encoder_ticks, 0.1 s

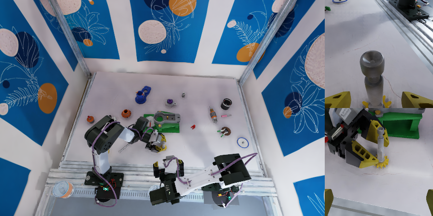R joints 105 98 58 -58 61 101, 72 -19 113, 86 17 -48, 18 -98 -2, 93. L joints -33 106 35 24 63 46, 192 5 45, -24 -91 -35, -97 26 -1, 49. Camera -165 18 991, 55 0 -84, 4 -100 3
3245,3166,2704,1386,2746,3193,93,1668,3251,2442,2319,2759,2568,49

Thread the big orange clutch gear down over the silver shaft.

3245,3166,2704,1386,2746,3193,93,1703,3229,2444,2203,2792,2649,49
